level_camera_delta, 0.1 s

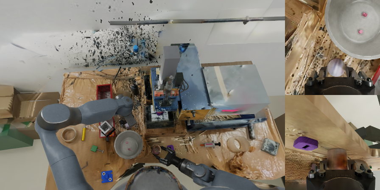R 88 1158 244, -72 47 51, -57 0 -82, 52. L -87 1173 407, 0 100 1, -85 1 -53, 46. Camera 1187, 0 88 47, 100 -1 0

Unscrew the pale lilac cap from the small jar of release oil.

R500500500500500500458 L500500500500500500461
